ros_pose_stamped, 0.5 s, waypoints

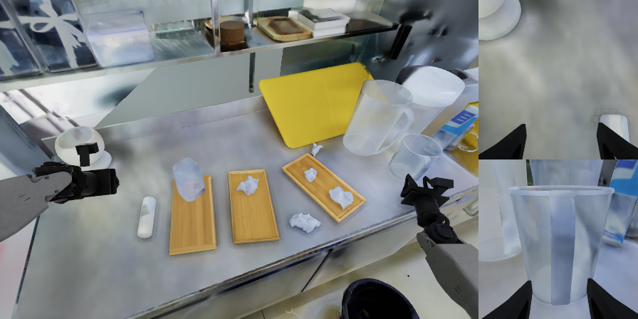R 616 -556 62, 96 -28 1, -28 -96 0, 48. L 589 416 140, 58 4 -81, 8 -100 1, 59. Base. Head -4 47. Camera 164 54 683, 68 -3 -74, -5 -100 0
right_pose: {position: {x: 0.6155, y: -0.5560, z: 0.0619}, orientation: {x: 0.697, y: -0.099, z: 0.703, w: 0.101}}
right_gripper: {position: 0.0477}
left_pose: {position: {x: 0.5888, y: 0.4156, z: 0.1399}, orientation: {x: -0.951, y: -0.040, z: -0.307, w: 0.009}}
left_gripper: {position: 0.0593}
base: {forward: 0.0000, left: 0.0000, turn_left: 0.000}
head: {pan: -0.066, tilt: 0.820}

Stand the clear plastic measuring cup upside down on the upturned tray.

right_pose: {position: {x: 0.6155, y: -0.5560, z: 0.0619}, orientation: {x: 0.698, y: -0.100, z: 0.702, w: 0.101}}
right_gripper: {position: 0.0032}
left_pose: {position: {x: 0.5884, y: 0.4155, z: 0.1392}, orientation: {x: -0.952, y: -0.039, z: -0.305, w: 0.007}}
left_gripper: {position: 0.0603}
base: {forward: -0.0002, left: -0.0002, turn_left: -0.001}
